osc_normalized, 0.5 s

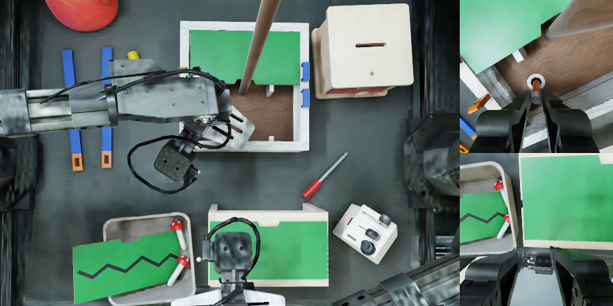R -206 2 157, 0 10 -100, -1 -100 -10, 30. L 82 19 93, 1 0 -100, -50 -87 0, 11. Camera -2 3 701, 3 -3 -100, 0 -100 3

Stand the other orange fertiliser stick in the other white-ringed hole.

[-0.004, 0.004, 0.013, 0.010, 0.005, 0.004, 0.05, 0.001, 0.000, -0.061, 0.000, 0.000, 0.000, 1.00]
